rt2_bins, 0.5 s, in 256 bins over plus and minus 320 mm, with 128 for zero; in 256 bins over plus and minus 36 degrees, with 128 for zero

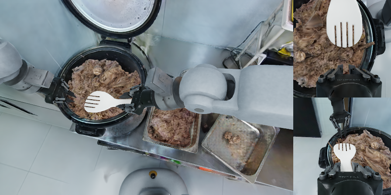R 386 137 378, 21 71 -67, 96 -28 1, 31. L 438 330 298, 10 -20 -97, -95 26 -15, 16. Camera 180 52 876, 40 -1 -91, -4 -100 0

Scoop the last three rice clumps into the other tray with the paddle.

0 128 128 124 126 130 127 255 128 128 126 128 128 128 215
